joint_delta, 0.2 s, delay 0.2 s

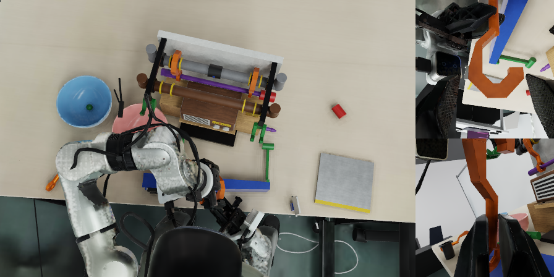R joints 20 4 17 0 29 -28 64, 173 7 98, 54 71 45, 84 -43 -32, 9. L joints -105 48 -62 -14 31 -78 -40, 186 -9 168, 5 -40 -92, 96 28 -7, 61. Camera 77 -5 940, 26 3 -97, 13 -99 0

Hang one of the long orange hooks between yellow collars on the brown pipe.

R500500498500500500500491 L444542501527454452521501
